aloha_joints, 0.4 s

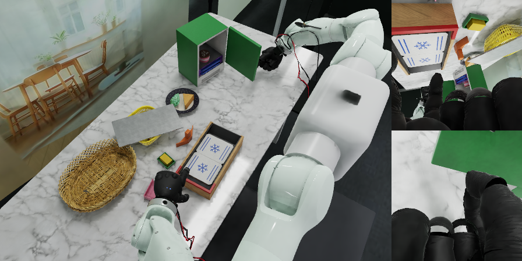R joints -75 -15 41 -58 84 30 33, 391 -480 83, 72 69 -6, 3 5 100, 0, tips 19 -139 189, 7 -147 181, -9 -130 105, 7 -131 92, 23 -123 99. L joints 113 -5 -74 -107 63 -27 38, 299 222 155, -8 -39 -92, 64 -73 26, 58, tips -44 110 208, -44 184 193, -21 130 100, -12 126 86, 11 123 92. Camera 24 545 1079, 32 -48 -82, -83 -55 0
[1.981, -0.083, -1.297, -1.876, 1.097, -0.467, 0.667, 0.62, -0.044, 0.110, 0.208, -0.044, 0.184, 0.193, -0.021, 0.130, 0.100, -0.012, 0.126, 0.086, 0.011, 0.123, 0.092, -1.309, -0.262, 0.712, -1.015, 1.474, 0.529, 0.577, 0.00, 0.019, -0.139, 0.189, 0.007, -0.147, 0.181, -0.009, -0.130, 0.105, 0.007, -0.131, 0.092, 0.023, -0.123, 0.099]

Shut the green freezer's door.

[1.981, -0.083, -1.297, -1.876, 1.097, -0.467, 0.667, 0.63, -0.044, 0.111, 0.208, -0.044, 0.184, 0.193, -0.021, 0.130, 0.100, -0.012, 0.126, 0.086, 0.011, 0.123, 0.092, -1.328, -0.296, 0.792, -0.985, 1.417, 0.565, 0.595, 0.00, 0.019, -0.139, 0.189, 0.007, -0.147, 0.182, -0.010, -0.130, 0.105, 0.007, -0.131, 0.092, 0.023, -0.123, 0.099]
